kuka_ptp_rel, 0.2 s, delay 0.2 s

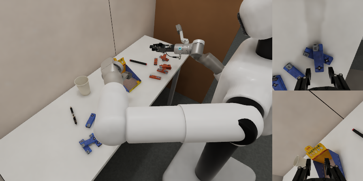R joints 3 5 -4 -125 69 30 -35, 513 -160 234, 94 25 -23, -2 -63 -78, 31. L joints -97 42 108 -85 -31 58 -58, 455 221 69, 1 1 -100, -95 -31 -1, 40. Camera 64 535 750, 44 -51 -74, -77 -64 -1

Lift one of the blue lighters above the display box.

R: PTP_REL {A1 0.00, A2 1.52, A3 -2.74, A4 -0.27, A5 0.05, A6 -2.67, A7 -1.21}
R: GRIP(30.1)
L: PTP_REL {A1 1.75, A2 -0.48, A3 -0.28, A4 1.09, A5 -0.07, A6 -0.78, A7 1.30}
L: GRIP(39.9)
